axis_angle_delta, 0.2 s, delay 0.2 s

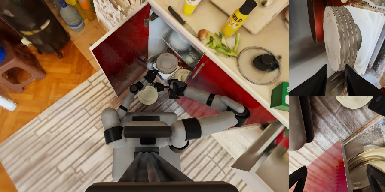R 305 -170 329, 0 0 -100, 100 4 0, 89. L 510 -74 215, 68 -66 -32, -24 22 -95, 27. Camera -42 13 1354, 29 1 -96, 2 -100 0

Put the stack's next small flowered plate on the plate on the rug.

right position: 0.2 0.1 0.1
left position: 1.3 -0.9 -0.7; rotation: 0.55 0.45 0.70 0.9; gripper: 2.8
